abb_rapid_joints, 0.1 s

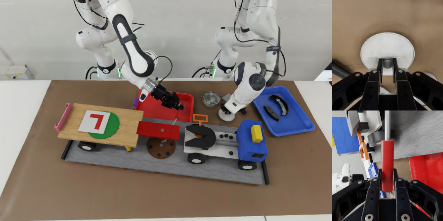R joints 29 5 12 -131 133 155 -54, 462 40 135, 41 79 -45, -26 -37 -89, 20. L joints -15 0 -1 -136 -4 124 -5, 421 322 39, -25 0 -97, -7 -100 2, 18. Camera 1029 -78 907, -58 5 -81, 4 100 3
T_ROB_R: MoveAbsJ [28.6,5.1,12.4,-130.8,133.5,155.2,-53.9], vmax, fine, tool0;
T_ROB_R: g_MoveTo 20.4;
T_ROB_L: MoveAbsJ [-14.6,-0.2,-0.8,-136.1,-3.8,123.8,-4.9], vmax, fine, tool0;
T_ROB_L: g_MoveTo 18.0;

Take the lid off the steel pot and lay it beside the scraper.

T_ROB_R: MoveAbsJ [28.7,6.4,12.5,-129.9,133.5,155.9,-53.4], vmax, fine, tool0;
T_ROB_R: g_MoveTo 0.0;
T_ROB_L: MoveAbsJ [-14.4,2.4,-0.8,-134.6,-1.9,124.2,-5.6], vmax, fine, tool0;
T_ROB_L: g_MoveTo 0.0;
